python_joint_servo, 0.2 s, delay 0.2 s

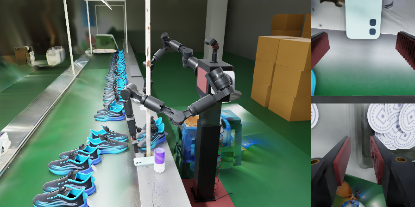R joints -7 3 -20 -101 81 54 8, 414 -629 49, 15 -21 -97, 55 -79 26, 27. L joints 29 66 -82 -57 -42 118 148, 547 463 100, -13 -2 -99, -11 99 0, 85. Camera 560 1711 847, -10 -93 -34, -99 11 0
right.servo_j([-0.126, 0.057, -0.342, -1.766, 1.415, 0.949, 0.133])
right.gripper.move(0.027)
left.servo_j([0.502, 1.156, -1.433, -0.995, -0.739, 2.065, 2.583])
left.gripper.move(0.085)

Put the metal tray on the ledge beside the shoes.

right.servo_j([-0.169, 0.096, -0.364, -1.734, 1.405, 0.885, 0.150])
right.gripper.move(0.025)
left.gripper.move(0.086)
